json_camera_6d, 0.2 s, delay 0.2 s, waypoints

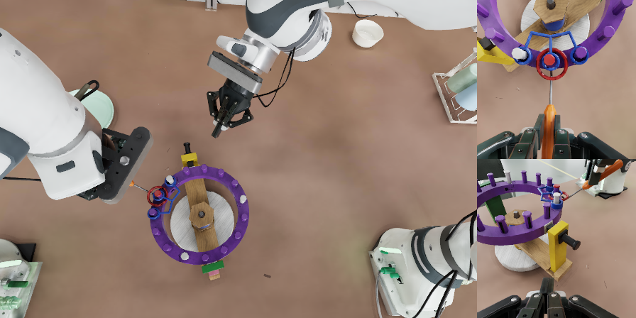R -55 -67 624, -47 82 32, -84 -53 12, 3. L -244 40 514, -3 39 92, -35 86 -38, 16. Camera 706, 10 -39 -92
{"right": {"position": [-0.055, -0.067, 0.624], "rotation": [-0.267, 0.215, -0.939, -0.839, -0.532, 0.117], "gripper": 0.003}, "left": {"position": [-0.244, 0.040, 0.514], "rotation": [0.936, 0.334, -0.112, -0.351, 0.858, -0.375], "gripper": 0.016}}

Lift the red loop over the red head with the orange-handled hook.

{"right": {"position": [-0.055, -0.068, 0.624], "rotation": [-0.277, 0.215, -0.936, -0.835, -0.536, 0.124], "gripper": 0.002}, "left": {"position": [-0.248, 0.035, 0.501], "rotation": [0.937, 0.331, -0.113, -0.349, 0.860, -0.373], "gripper": 0.000}}
